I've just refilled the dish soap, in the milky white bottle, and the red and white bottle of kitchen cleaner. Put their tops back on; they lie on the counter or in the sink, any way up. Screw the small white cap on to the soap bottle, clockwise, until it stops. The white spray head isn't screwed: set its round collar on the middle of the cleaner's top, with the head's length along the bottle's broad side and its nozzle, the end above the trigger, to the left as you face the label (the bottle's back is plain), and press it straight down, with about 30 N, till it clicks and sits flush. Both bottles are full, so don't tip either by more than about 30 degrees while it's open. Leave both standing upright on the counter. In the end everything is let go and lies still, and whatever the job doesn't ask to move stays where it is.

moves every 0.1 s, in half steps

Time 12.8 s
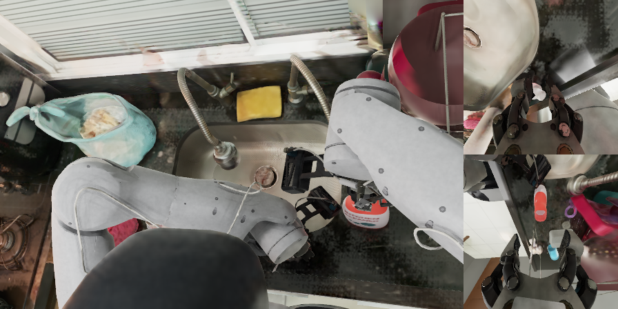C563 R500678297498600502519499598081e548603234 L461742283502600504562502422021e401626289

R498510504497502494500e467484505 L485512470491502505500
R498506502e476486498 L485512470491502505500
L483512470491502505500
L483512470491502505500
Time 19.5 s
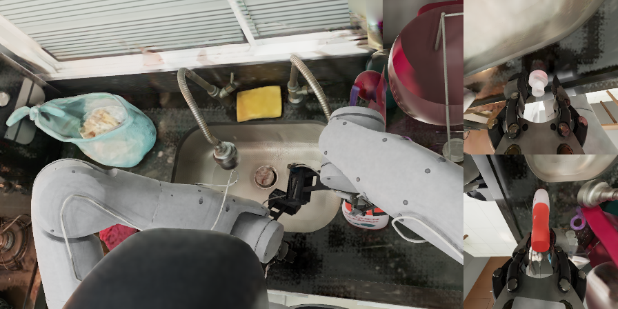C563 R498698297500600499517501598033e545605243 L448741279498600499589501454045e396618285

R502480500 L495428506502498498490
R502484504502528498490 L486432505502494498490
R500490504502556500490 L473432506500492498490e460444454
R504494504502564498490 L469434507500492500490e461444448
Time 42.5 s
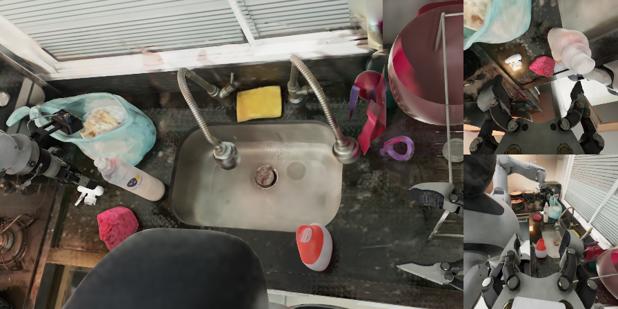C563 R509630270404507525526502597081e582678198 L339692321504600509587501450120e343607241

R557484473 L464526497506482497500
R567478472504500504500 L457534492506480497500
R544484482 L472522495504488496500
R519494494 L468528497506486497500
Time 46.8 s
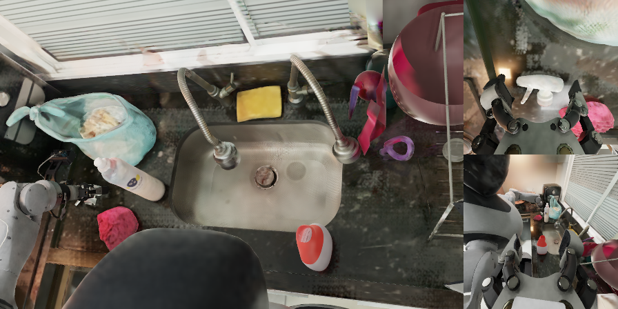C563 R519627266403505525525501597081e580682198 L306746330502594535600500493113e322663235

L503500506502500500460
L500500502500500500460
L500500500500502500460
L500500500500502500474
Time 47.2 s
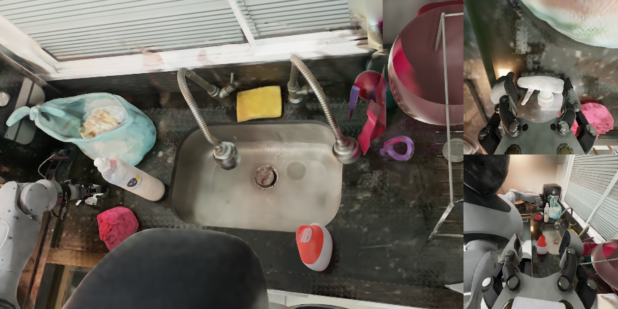C563 R519627266403505525525501597081e580682198 L306747330503593535600500493087e322662235

L500500500500500500474
L500500500500500500474
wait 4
L509468487500504500490
L506460482
L492442459495504506490
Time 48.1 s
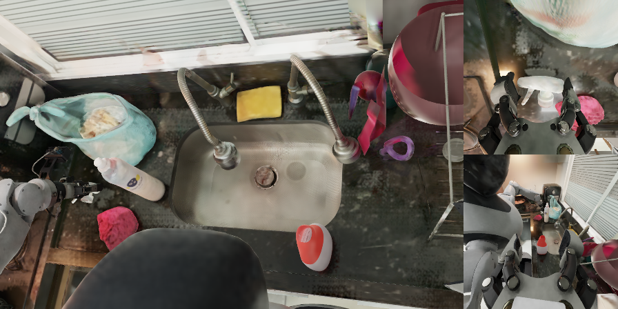C563 R519627266403505525525501597081e580682198 L308740329505593537600499491087e323644238

L525456452500508496490
L538456457504514496490
L554470459505518492490
L530482477503510494490
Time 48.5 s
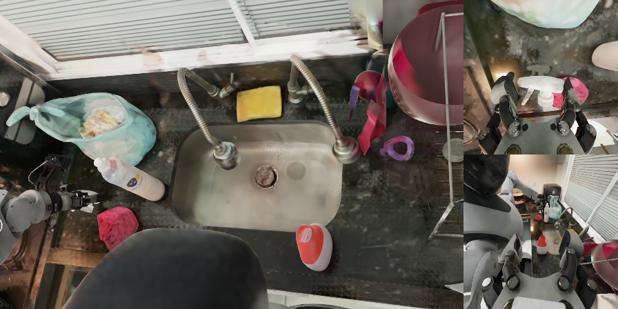C563 R519627266403505525525501597081e580682198 L315733321512591539598495481087e328627236

L532480479505510494490
L551474473507516491490
L557470465507518491490
L534482477505510494490
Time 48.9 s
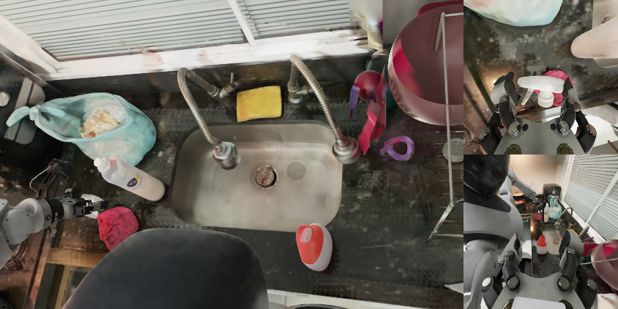C563 R519627266403505525525501597081e580682198 L325728315522589541595490471087e331620233

L534480477505510494490
L549474470507516493490
L557470467507518491490
L536480479505512494490
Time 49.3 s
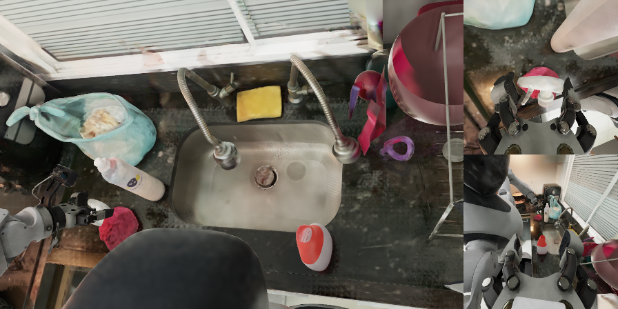C563 R519627266403505525525501597081e580682198 L334723310531586542591486461087e333616228

L536480479505510494490
L551474473507516491490
L559470467509518489490
L534480481505510494490
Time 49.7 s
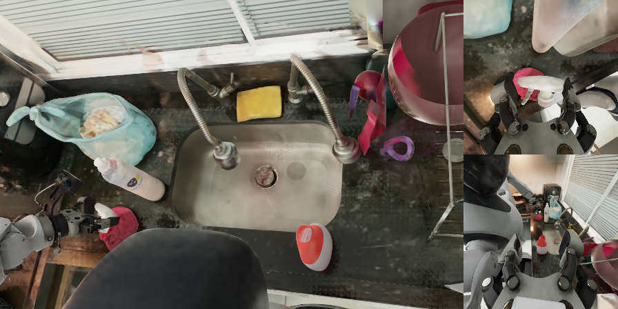C563 R519627266403505525525501597081e580682198 L343719304540582542586483452087e335613223

L536480481505510494490
L552472477509516491490e503498466
L563468474509518487490e504498460
L537480487507510493490
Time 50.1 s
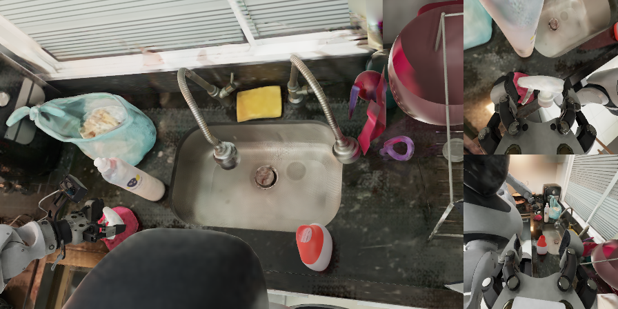C563 R519627266403505525525501597081e580682198 L353714300549577541579480442087e336612218

L535480487507510493490
L552472481509514489490
L562466480509516489490
L564466482509518489490
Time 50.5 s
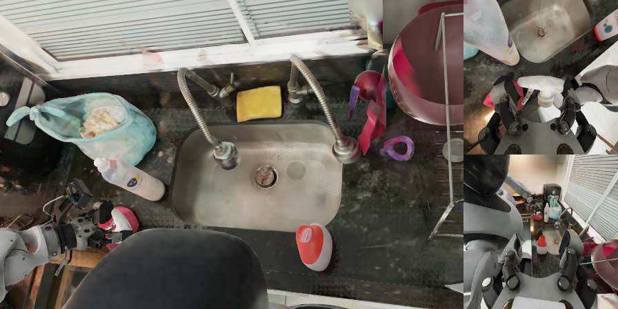C563 R519627266403505525525501597081e580682198 L363709296559571539571478433087e337612213

L564466484511518487490
L564468486511516485490
L563466488509516485490
L565466490509516485490
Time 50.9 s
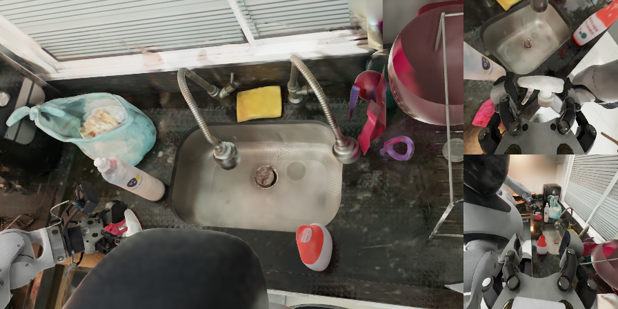C563 R519627266403505525525501597081e580682198 L376702293570561536560476424087e337613209

L567466492511516487490
L567464494511516485490
L569464496512518483490
L569466496512516483490
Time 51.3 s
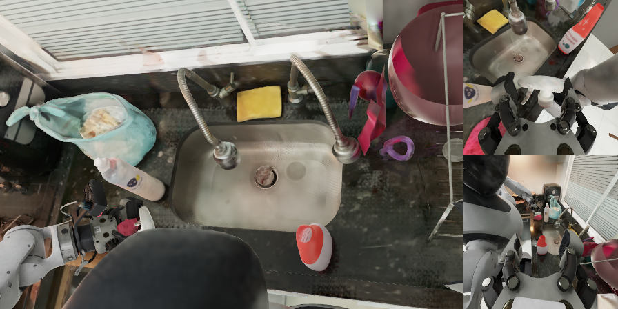C563 R519627266403505525525501597081e580682198 L389695291580551532549476416087e335617208

L568464498512516483490
L568464502513516485490
L568462502514516483490
L570462504512516483490
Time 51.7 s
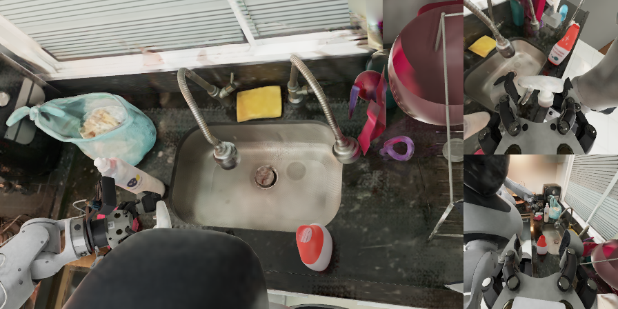C563 R519627266403505525525501597081e580682198 L403688292588538527537478410087e331622211

L568464506512516483490e481524534
L568464506512516481490e480528538
L542480502507510489490
L544480502507508489490
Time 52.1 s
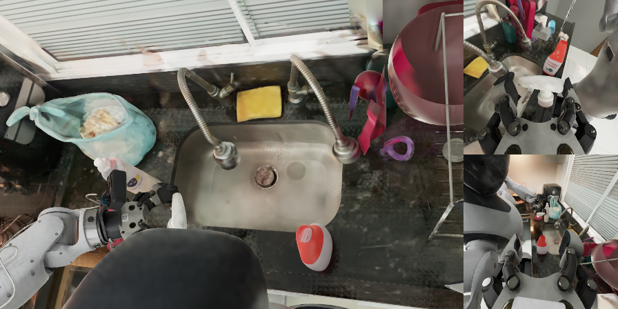C563 R519627266403505525525501597081e580682198 L414682293594527521527481406087e327627217

L558470507509512485490
L568464504512516483490
L542478504507508489490
L542478504507508489490
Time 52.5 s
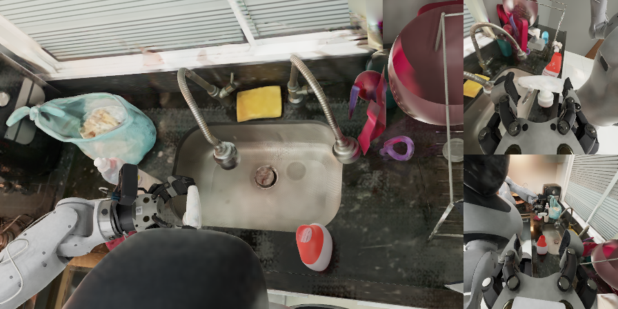C563 R519627266403505525525501597081e580682198 L424677294597517515518485403087e324636224

L556470505509512485490
L568464506510516481490
L540478506507510489490
L542480500507508487490
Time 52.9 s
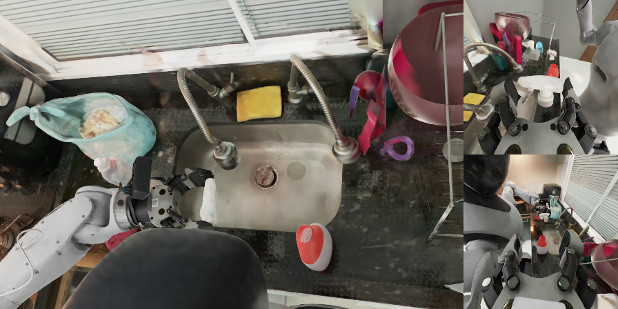C563 R519627266403505525525501597081e580682198 L435672295599506508509489401087e322649233

L558480497508510483490
L567478492508514481490
L565484490506514480490
L568490484506514478490
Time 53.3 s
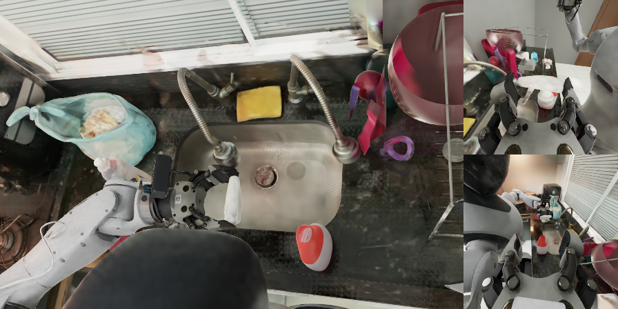C563 R519627266403505525525501597081e580682198 L448669293600493499498494400087e325666244

L566494482504512480490
L564500478500512480490
L563508472500512480490e549594535
L561510472500512480490e552590527
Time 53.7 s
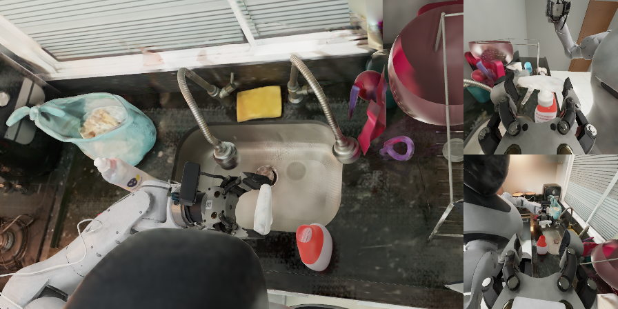C563 R519627266403505525525501597081e580682198 L461670288597480489489497401087e332683252

L540504486499508486490
L531504487497506490490
L531506487499504490490
L530506485499506490490
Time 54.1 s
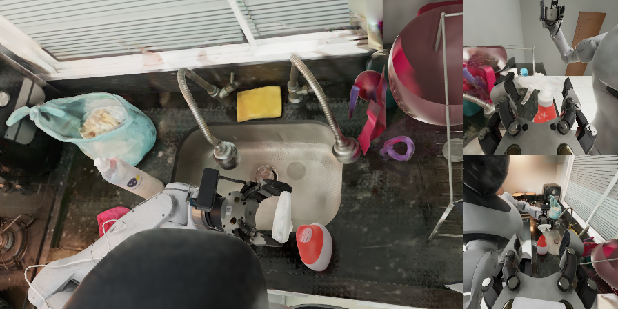C563 R519627266403505525525501597081e580682198 L468672285595472485484497401087e339692255

L523504490499504492490
L519504492499504494490
L517504494
L515502493500502496490
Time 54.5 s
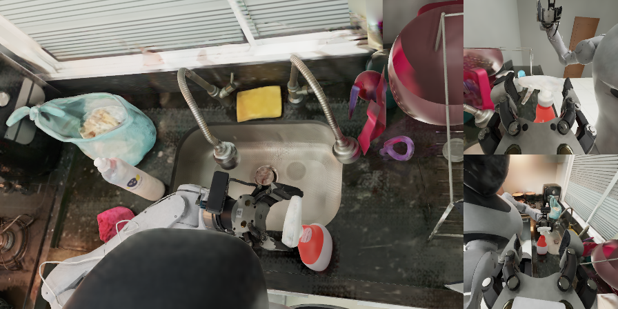C563 R519627266403505525525501597081e580682198 L472672283593469483481498402087e343697257

L513502495501502494490
L513502495
L514504495498502496490
L508502497
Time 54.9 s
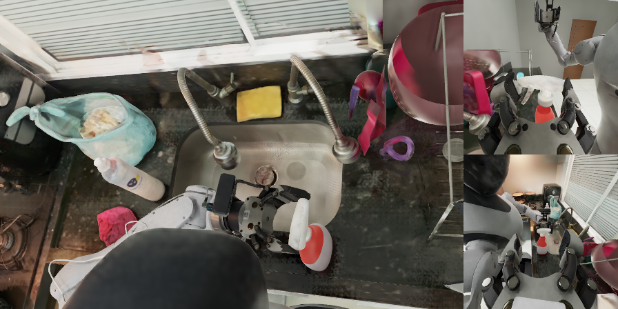C563 R519627266403505525525501597081e580682198 L475673282592466481480498402087e346699257

hold
hold
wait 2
L498504502
L498508504
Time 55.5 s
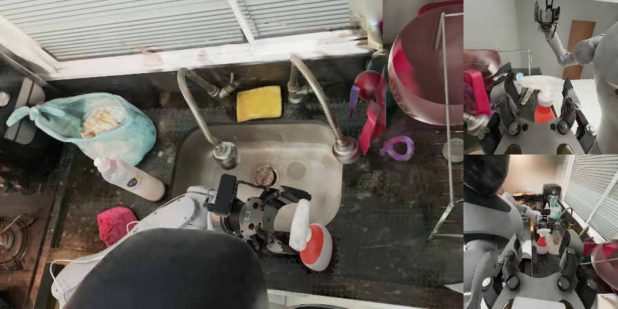C563 R519627266403505525525501597081e580682198 L475674282592466481479498402087e347700257

L497512508500500498490
L495512506500500496490
L498514504
L502512502
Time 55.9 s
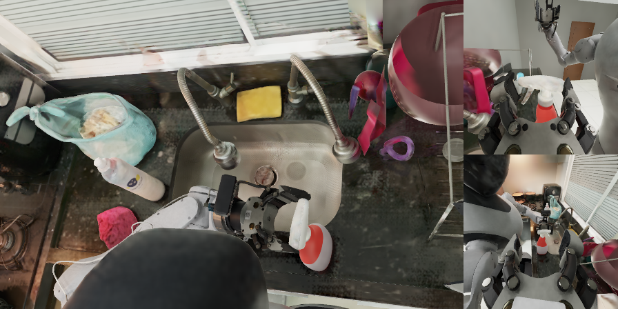C563 R519627266403505525525501597081e580682198 L474676282591464481479499402087e347701257

L502512502
L502512502e498494504
L502516502e497492506
L502522502
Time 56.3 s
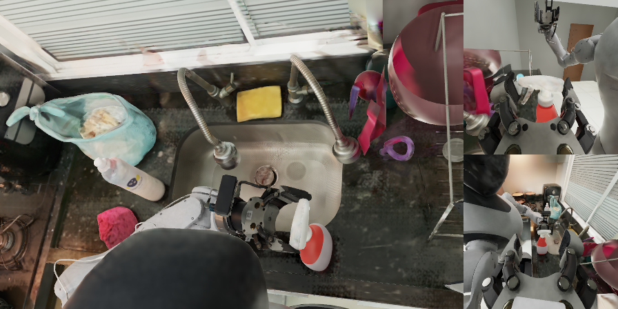C563 R519627266403505525525501597081e580682198 L474676282590462481479499402087e347701257

L504524502
L504528502
L504532502499498506490
L506536503499498506490
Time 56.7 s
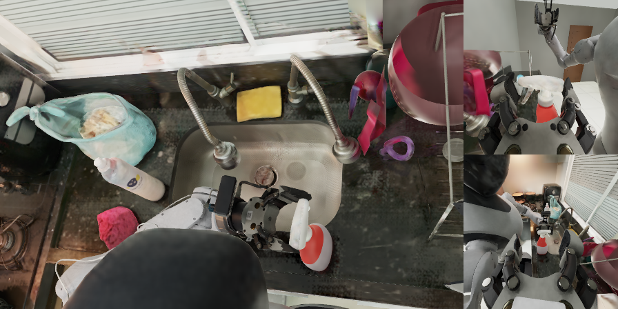C563 R519627266403505525525501597081e580682198 L474676282590460481479500402087e348701257

L506536503499498508490
L506534503499498510490e496492504
L504534502499498510490e494492503
L504534502499500510490
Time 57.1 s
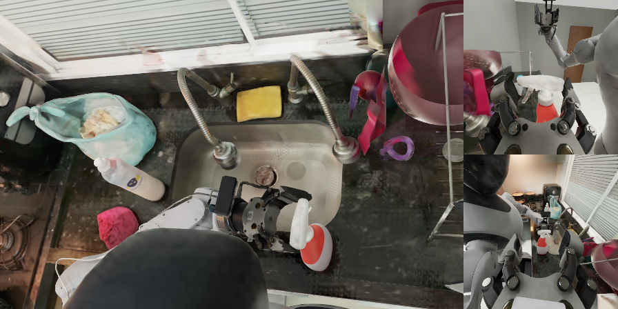C563 R519627266403505525525501597081e580682198 L474677283590460481479500402087e348701257

L504532502499500510490
L504532502499498510490
L504522502499498510490
L504514500499498510490
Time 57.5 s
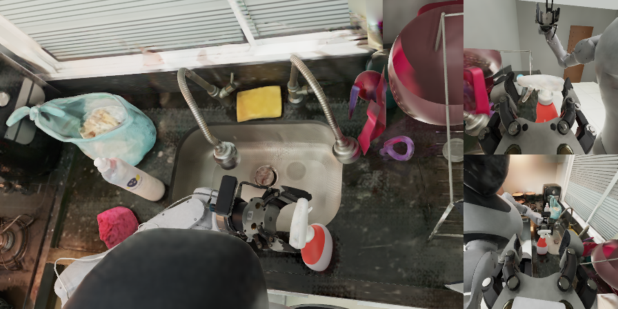C563 R519627266403505525525501597081e580682198 L474677283590461482479499402087e347701258

L502506500501500508490
L500500500
hold
hold
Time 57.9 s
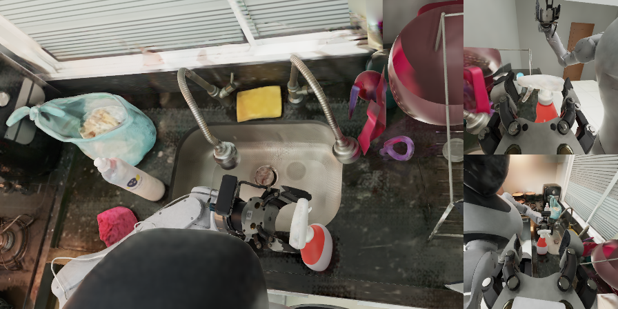C563 R519627266403505525525501597081e580682198 L474677283591463481479498402087e346699258

hold
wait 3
L500502500501500506490
L500502500503500512490
L498500498505500514490
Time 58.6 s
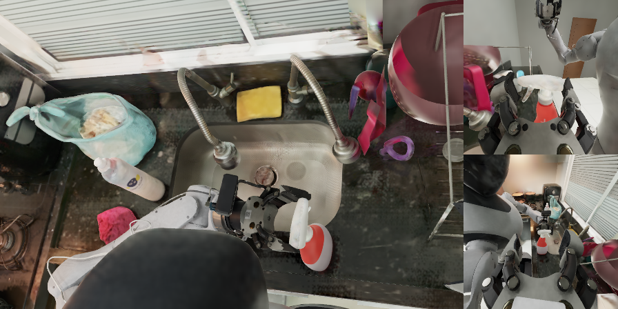C563 R519627266403505525525501597081e580682198 L474677283593469481479498402087e345697259

L498500498505502514490
L500504498503502508490
L502508498
L502510498
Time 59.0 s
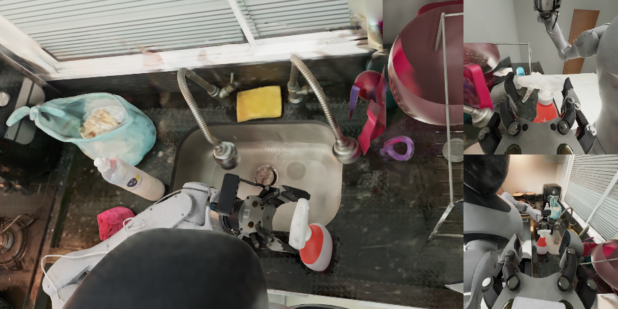C563 R519627266403505525525501597081e580682198 L474677282594473480479500402087e344695260

L502514500
L502518500
L504522500
L504526500
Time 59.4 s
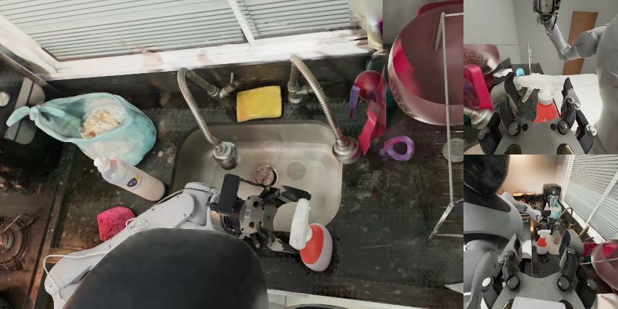C563 R519627266403505525525501597081e580682198 L474677282594471479478500402087e345696260

L504528500
L504528500e498494504
L502528500499500506490e496494504
L502528500499500508490
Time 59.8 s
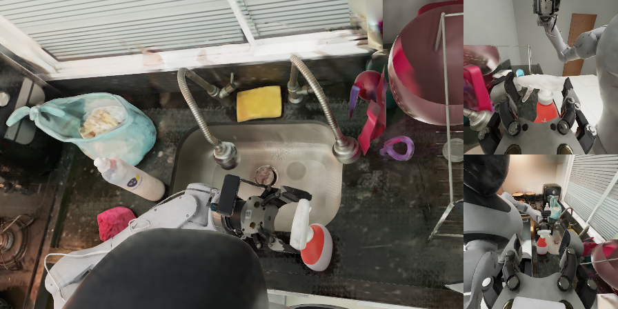C563 R519627266403505525525501597081e580682198 L475677282593470479478500402087e345696260

L502528502499500508490
L502526502499500508490
L502526502499498508490
L502526502499498508490
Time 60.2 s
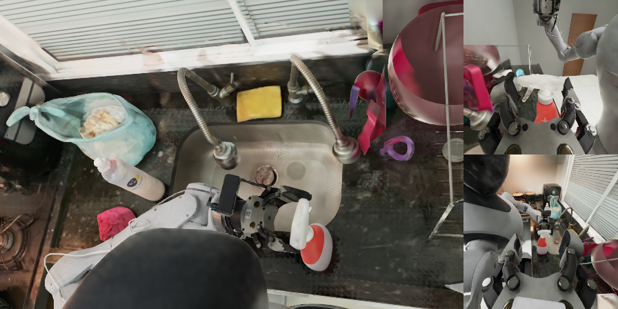C563 R519627266403505525525501597081e580682198 L475677282593470479478500402087e345696260

L502526500499500508490
L502526500499500508490
L502526500499500508490
L502526500499500508490
L502526500499500508490
L502526500499500508490
L504530500499500508490
L504532500499500510490
L504536500501498510490
L504538500501498510490
L504536500499500510490
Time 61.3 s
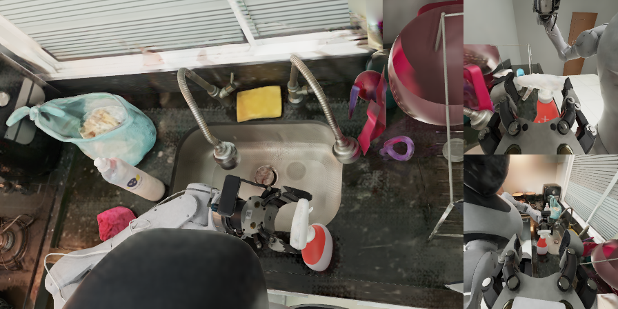C563 R519627266403505525525501597081e580682198 L475678282593471479478501402087e345696260

L504534500499500510490
L504534500499500510490
L504532500499500510490
L504532500499500510490
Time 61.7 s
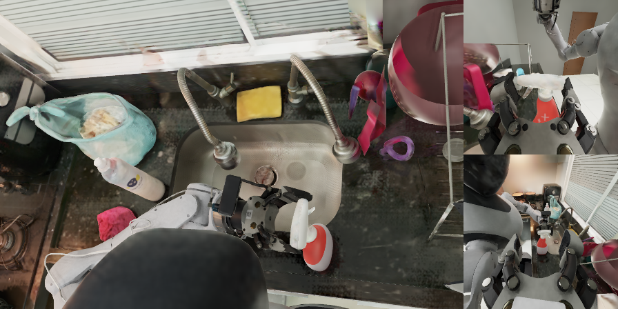C563 R519627266403505525525501597081e580682198 L475679282593471479478501402087e345696260

L504530500499500508490
L502528500499500508490
L502526500499500508490
L502524500499498508490
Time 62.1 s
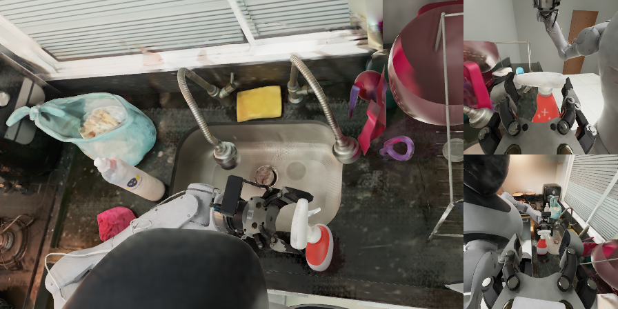C563 R519627266403505525525501597081e580682198 L475680282594472479478500402087e345696260

L502522500499498506490
L502520500
L502516500
L500512500
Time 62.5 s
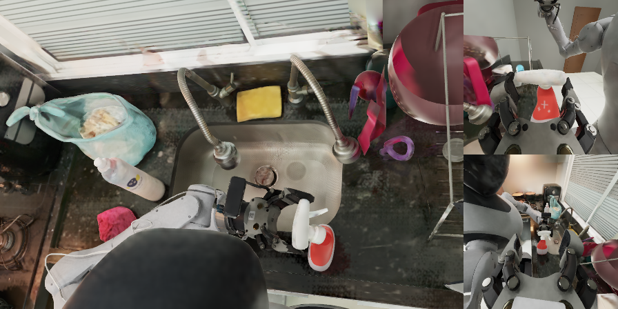C563 R519627266403505525525501597081e580682198 L475683283595475480479500402087e345696260

hold
hold
hold
hold
L496498502
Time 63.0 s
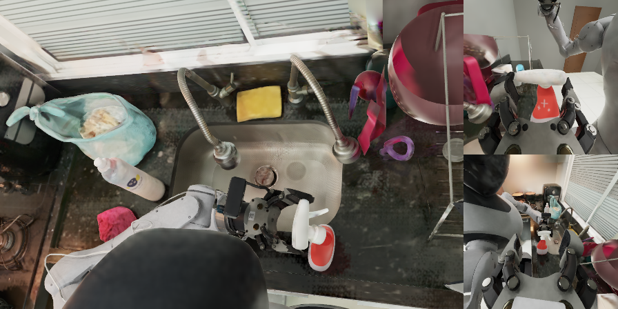C563 R519627266403505525525501597081e580682198 L475683283595475480479499402087e345696260

L492498501
R481514506486504497460 L486498503
R463528513471506491460 L480498504
R453534512465504489460 L478496504
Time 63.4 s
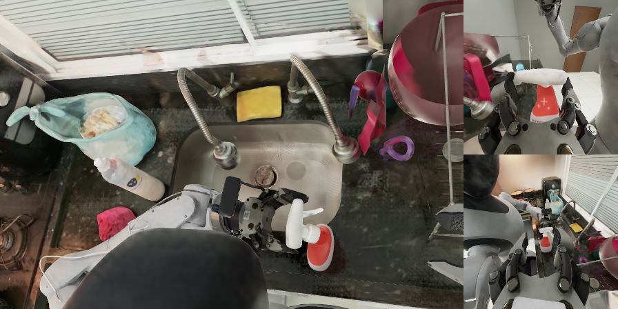C563 R514631267404512527528514595043e581681198 L472684283595475480479499402087e343694258

R453534512463504489460 L478496504
R455534512465506489463 L480498502
R455534514465506489479 L480498502
R453534512465504489500 L482498502e488480501
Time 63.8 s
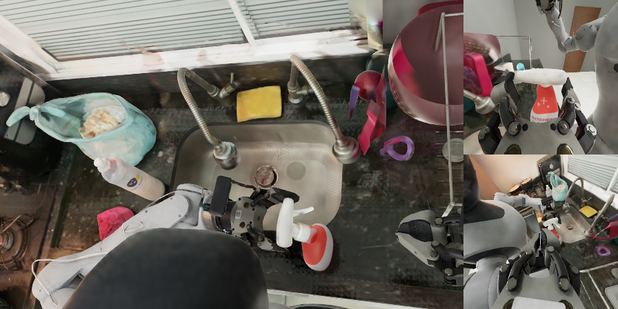C563 R505637270407526526535536587000e583674200 L468684284595475480479499402087e340692257

R453536512465504489500 L484496503e488480503
R453536512463504489500 L492488501503502506490
R453536512463504489500 L498480500505502514490
R453536512463504489500 L504474498506500523490
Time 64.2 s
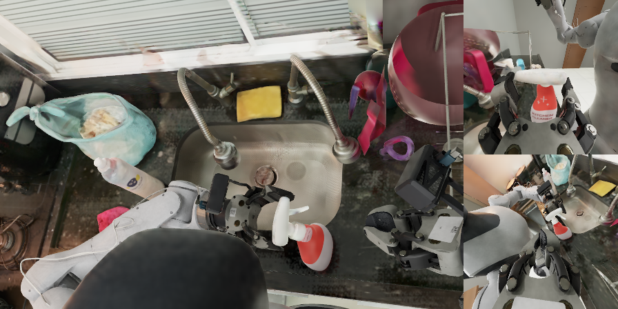C563 R496644273410539521541555573000e584664204 L466684285597484480479498402087e337686258

R453536512463504489500 L506468497507498529490
R453536512463506489500 L507470493509500531490
R455538512463506489500 L509474493511502531490
R455538512463504489500 L511480493511502531490
